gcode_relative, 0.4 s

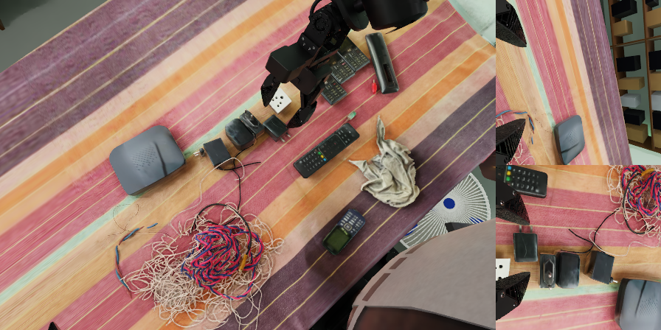R 409 -129 87, -1 44 -90, 100 3 0, 65. L 371 454 219, 74 -29 -60, -38 -93 -1, 92. Camera 233 114 771, 19 -16 -97, -66 -75 0

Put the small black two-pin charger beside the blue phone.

T1 G91 G1 X-0.6 Y-0.3 Z-16.2 A0.0 B0.0 C0.0 S65.6
